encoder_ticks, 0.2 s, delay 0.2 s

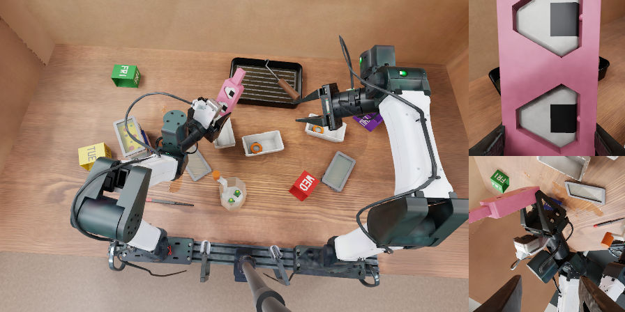R joints 2 97 98 -79 -53 66, 332 -113 293, 11 80 -59, -83 -26 -50, 39. L joints -12 94 31 49 25 11, 399 92 160, 77 -60 -20, -62 -78 -7, 52. Camera -19 39 858, 37 1 -93, 6 -100 1
2073,3153,3164,1147,1448,2800,39,1909,3114,2404,2609,2334,2168,52

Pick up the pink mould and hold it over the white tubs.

2076,3130,3142,1151,1423,2821,40,1900,3208,2434,2754,2538,2280,11
